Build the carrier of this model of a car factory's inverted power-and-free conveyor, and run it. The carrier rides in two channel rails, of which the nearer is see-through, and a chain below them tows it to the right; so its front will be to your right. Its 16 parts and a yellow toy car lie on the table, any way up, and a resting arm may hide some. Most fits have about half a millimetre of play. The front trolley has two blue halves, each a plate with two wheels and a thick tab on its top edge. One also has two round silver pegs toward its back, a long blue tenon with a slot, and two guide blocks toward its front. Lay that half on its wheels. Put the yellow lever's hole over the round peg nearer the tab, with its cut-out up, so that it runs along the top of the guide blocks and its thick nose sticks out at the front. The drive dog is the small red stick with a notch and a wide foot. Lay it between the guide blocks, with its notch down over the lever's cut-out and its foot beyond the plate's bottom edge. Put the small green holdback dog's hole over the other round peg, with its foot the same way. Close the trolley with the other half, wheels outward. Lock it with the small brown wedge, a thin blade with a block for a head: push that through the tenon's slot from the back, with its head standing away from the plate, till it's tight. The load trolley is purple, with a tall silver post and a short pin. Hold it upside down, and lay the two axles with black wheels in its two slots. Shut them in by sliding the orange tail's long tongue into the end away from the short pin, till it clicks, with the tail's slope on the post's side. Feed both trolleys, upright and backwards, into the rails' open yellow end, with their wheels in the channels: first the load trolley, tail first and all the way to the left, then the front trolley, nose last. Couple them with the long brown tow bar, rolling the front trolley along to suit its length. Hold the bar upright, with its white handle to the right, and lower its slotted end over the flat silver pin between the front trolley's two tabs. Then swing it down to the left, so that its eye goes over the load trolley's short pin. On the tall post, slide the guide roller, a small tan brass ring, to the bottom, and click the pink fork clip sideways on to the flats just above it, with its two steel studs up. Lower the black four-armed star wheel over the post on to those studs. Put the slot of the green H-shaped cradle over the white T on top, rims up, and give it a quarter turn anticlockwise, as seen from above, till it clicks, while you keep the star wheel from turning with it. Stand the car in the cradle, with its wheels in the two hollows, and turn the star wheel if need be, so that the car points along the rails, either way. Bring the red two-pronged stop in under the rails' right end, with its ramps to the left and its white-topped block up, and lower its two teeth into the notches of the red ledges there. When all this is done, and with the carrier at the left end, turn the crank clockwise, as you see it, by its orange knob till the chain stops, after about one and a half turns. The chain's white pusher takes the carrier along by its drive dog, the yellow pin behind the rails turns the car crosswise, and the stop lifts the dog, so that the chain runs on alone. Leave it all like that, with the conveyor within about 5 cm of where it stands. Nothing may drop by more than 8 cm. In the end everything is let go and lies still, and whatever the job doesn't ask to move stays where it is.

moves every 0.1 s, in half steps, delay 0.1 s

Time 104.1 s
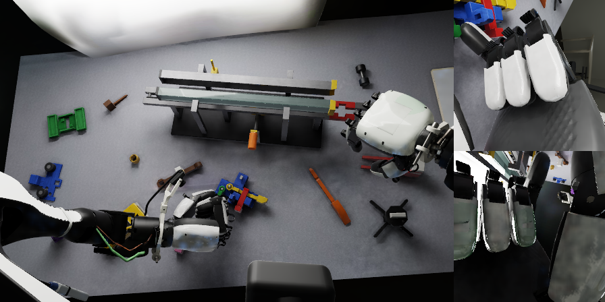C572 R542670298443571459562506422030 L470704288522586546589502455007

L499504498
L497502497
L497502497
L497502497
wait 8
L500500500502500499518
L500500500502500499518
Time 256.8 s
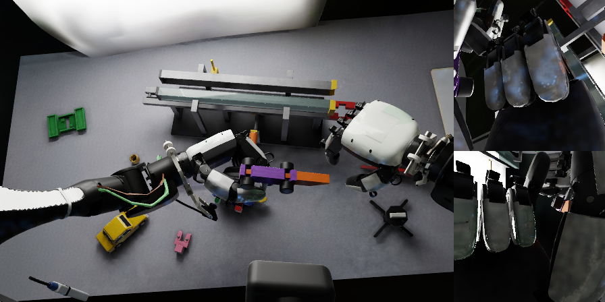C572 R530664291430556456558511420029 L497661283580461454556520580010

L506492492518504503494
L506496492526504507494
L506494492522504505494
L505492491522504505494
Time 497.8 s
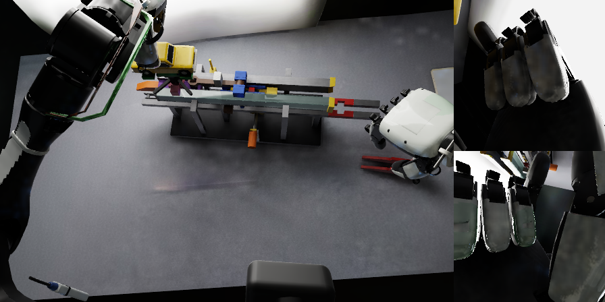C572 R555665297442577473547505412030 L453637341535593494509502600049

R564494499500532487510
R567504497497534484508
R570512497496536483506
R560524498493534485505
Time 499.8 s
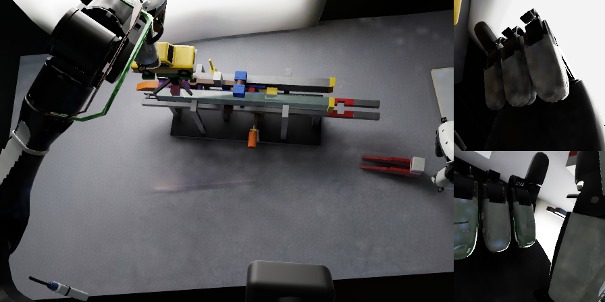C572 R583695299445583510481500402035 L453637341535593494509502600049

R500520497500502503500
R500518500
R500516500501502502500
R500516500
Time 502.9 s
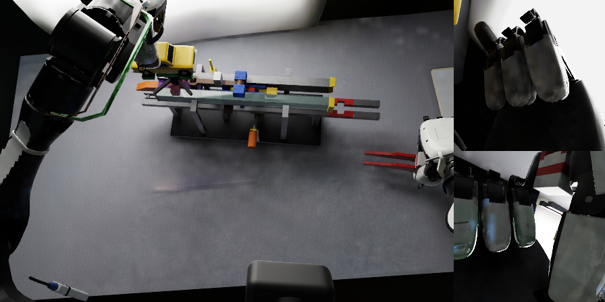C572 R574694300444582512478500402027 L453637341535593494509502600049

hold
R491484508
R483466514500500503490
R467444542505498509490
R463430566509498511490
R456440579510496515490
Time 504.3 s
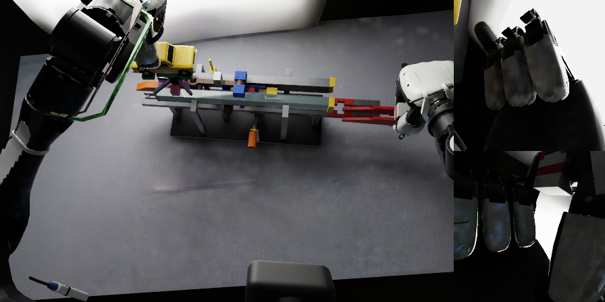C572 R563681323437577509486500401027 L453637341535593494509502600049

R489498522
R492498519
R494498518
R493500516501498502490
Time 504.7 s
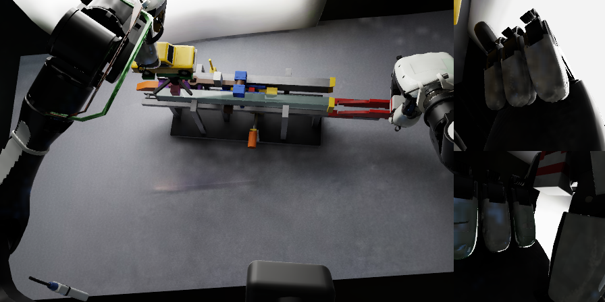C572 R561681326436577508487499401027 L453637341535593494509502600049

R493500516
R494500512
R496498508
R498498504
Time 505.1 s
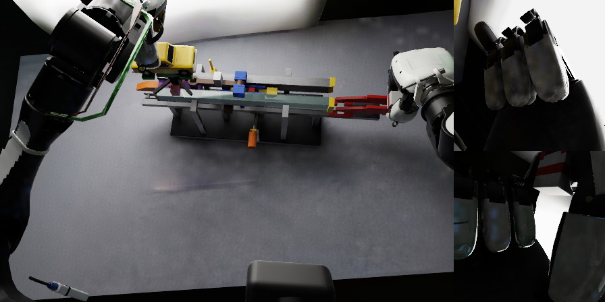C572 R560681328436576508488500401027 L453637341535593494509502600049

hold
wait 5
R474500500
R452500501
R433500503498498501490
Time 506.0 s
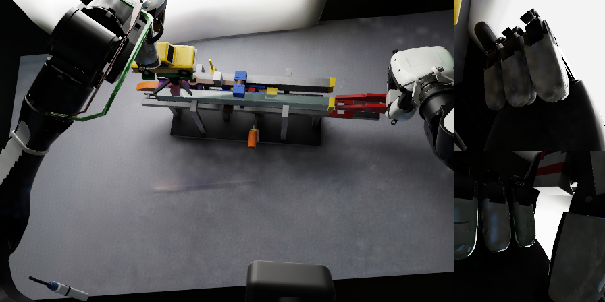C572 R559681329437577509486500401027 L453637341535593494509502600049

R427502502
R448500503
R457500504
R464500506
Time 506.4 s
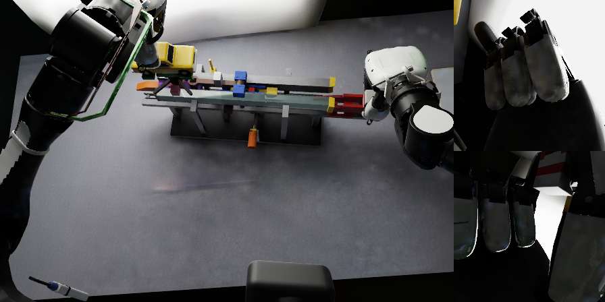C572 R548681329436576507488499401027 L453637341535593494509502600049

R467500507
R473500504
R478500502
R483500501
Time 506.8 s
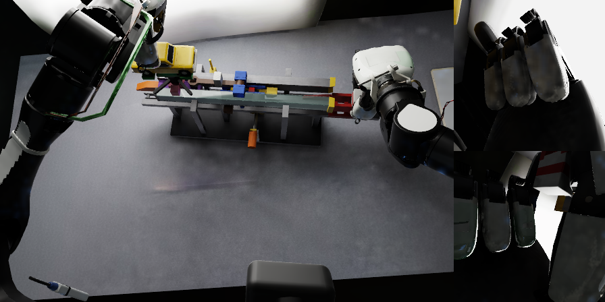C572 R543681330436576506489499401027 L453637341535593494509502600049

R484500503
R484500503
R484500503
R484500503
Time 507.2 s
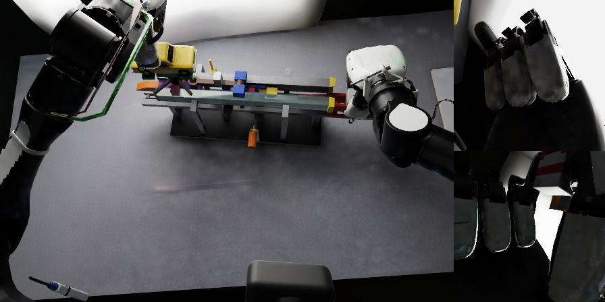C572 R541681330436576507488499401027 L453637341535593494509502600049

R487500500
R493500501
hold
hold
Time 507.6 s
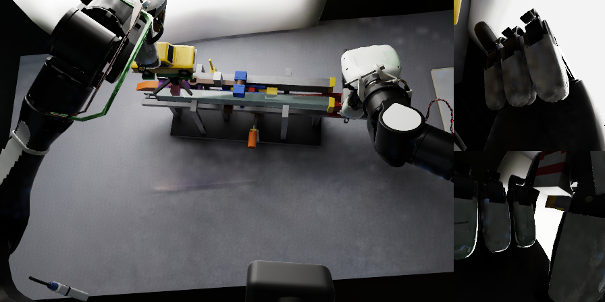C572 R539681330436576506488499401027 L453637341535593494509502600049

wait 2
R500502500
R499506498
R499510498
R500512500
R502512499
R502512499
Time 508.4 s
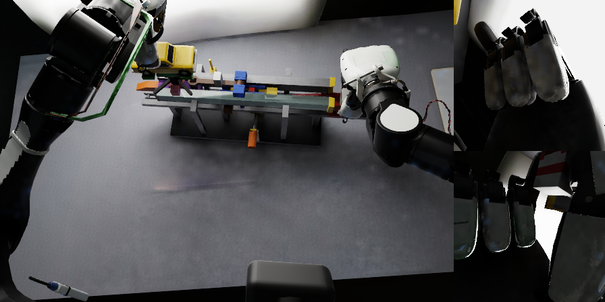C572 R539682331435576508488500401027 L453637341535593494509502600049

R502514496
R501516494
R501516494
R501516492
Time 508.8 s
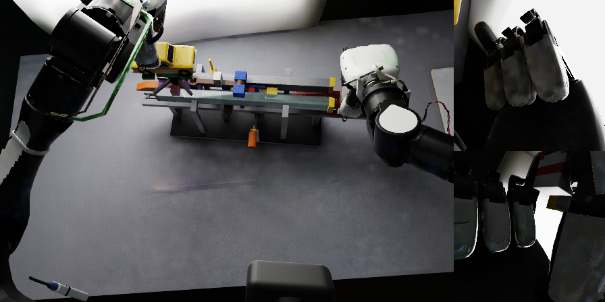C572 R539682332435576509488501401027 L453637341535593494509502600049

R501516492
R500516490
R502516490
R501516489
R501516489
R501516489495500497490
R499506493496500498490
R497498497498500501490
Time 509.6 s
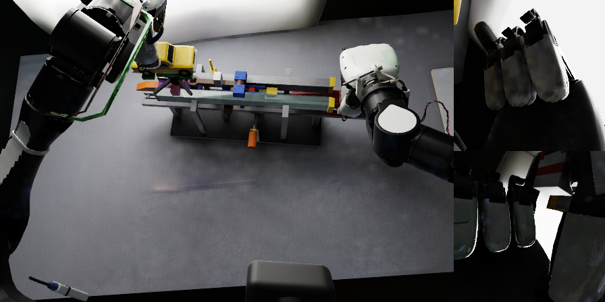C572 R538682332436576509489502401027 L453637341535593494509502600049

R500496497
R502492499
R502496493496500498490
R506498488496500495490
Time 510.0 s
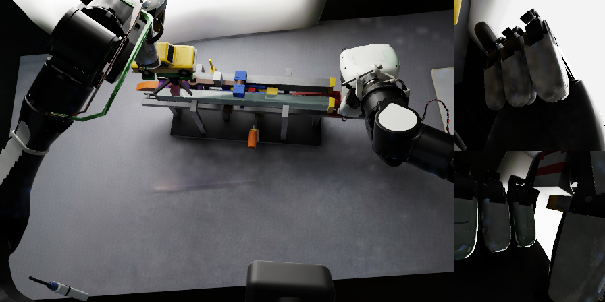C572 R539682331436577507488500401027 L453637341535593494509502600049

R502498490497500497490
R501498494
hold
hold
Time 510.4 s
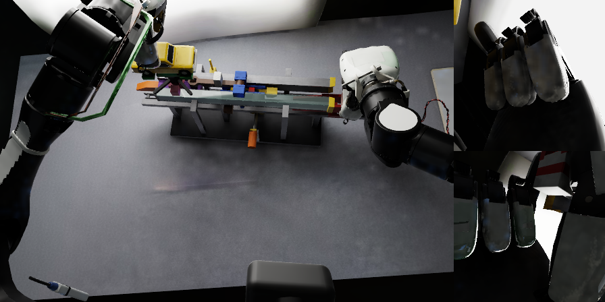C572 R539682330437578506488498401027 L453637341535593494509502600049

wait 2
R500504500498500501490
R500510503496500501490
R500510503
R501508504
R498508501
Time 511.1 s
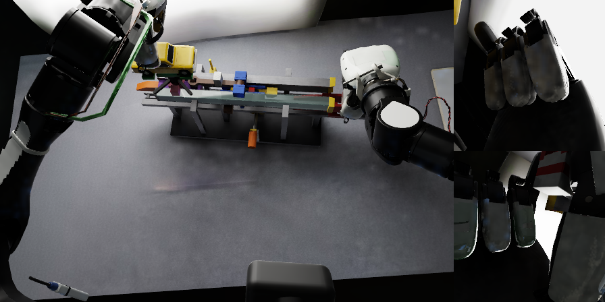C572 R539682330437577506488497401027 L453637341535593494509502600049

R498510501
R498512501
R500510500
R500506500
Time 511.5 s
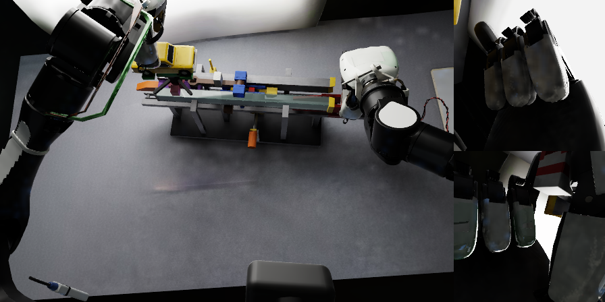C572 R539684330437577505488497401027 L453637341535593494509502600049

hold
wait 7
R498500501501498502520
R500500500501498502520
R500502500500500500516
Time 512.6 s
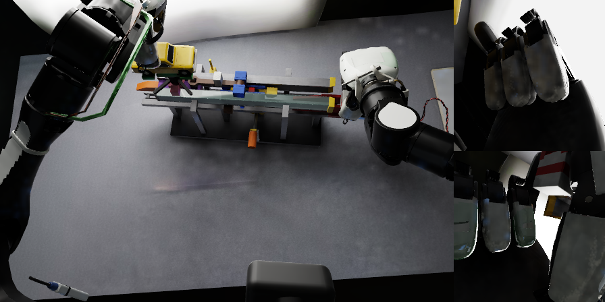C572 R539684331437577505489498401033 L453637341535593494509502600049

R502500499500502500510
R500498500500500500507
R499498498500500500506
R500498500501500502505
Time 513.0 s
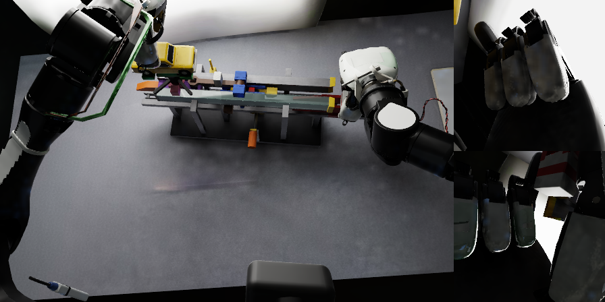C572 R539684331437577505489497401037 L453637341535593494509502600049

R500500500500500500505
R513494497
R523486497
R533484496
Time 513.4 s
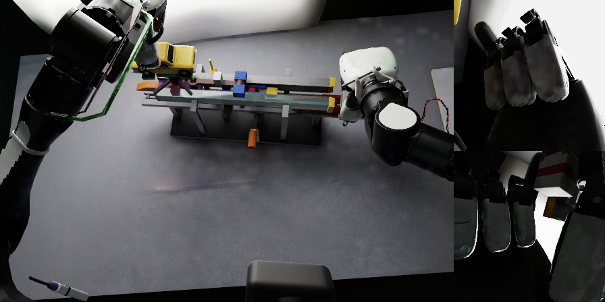C572 R541684330437578504489497401038 L453637341535593494509502600049

R534484498
R532488498
R524490498
R519492498
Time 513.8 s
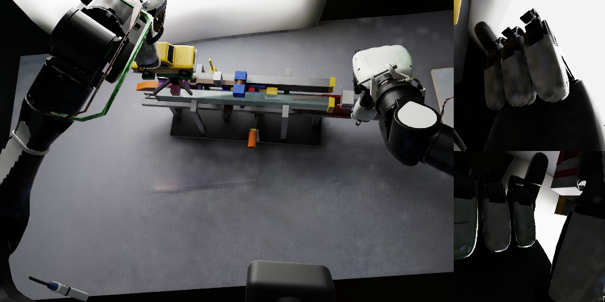C572 R546682329437578505489497401038 L453637341535593494509502600049

R516492497
R514494499
R514494499
R514494499
